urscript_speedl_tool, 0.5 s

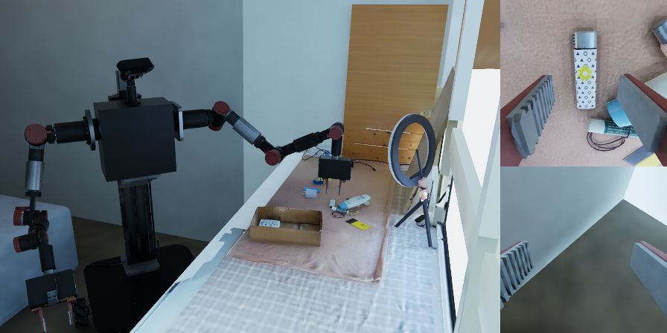R -600 934 1120, 33 68 -66, -90 3 -42, 70. L 371 781 1812, 0 100 0, 97 0 -25, 45. Base. Head 28 46. Camera 843, 0 34 94, 100 0 0

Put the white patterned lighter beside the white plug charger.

speedl(in_tool([0.000, 0.000, 0.000, 0.00, 0.00, 0.00]), a=5) # right
rq_move(0) # right
speedl(in_tool([-0.006, 0.006, 0.003, 0.00, 0.01, -0.02]), a=5) # left
rq_move(92) # left
set_base([0.000, 0.000, 0.000])
set_head([0.00, 0.00])
